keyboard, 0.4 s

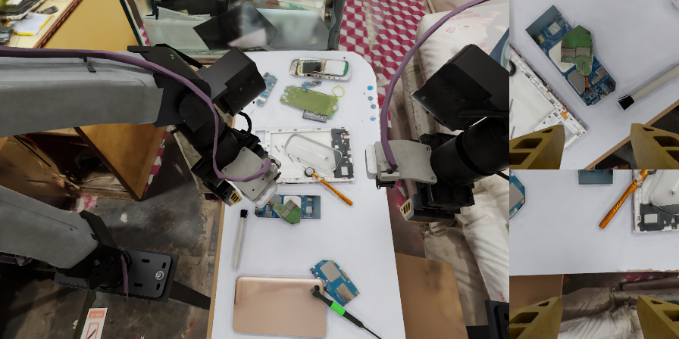R 197 452 195, -26 96 9, 6 -8 100, 55. L -51 488 230, 31 94 -15, -66 10 -74, 48. Camera 552, -7 88 47, 100 8 0

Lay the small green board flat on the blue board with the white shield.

R> x1 L> a37 r11 w7 k4 l4 x1
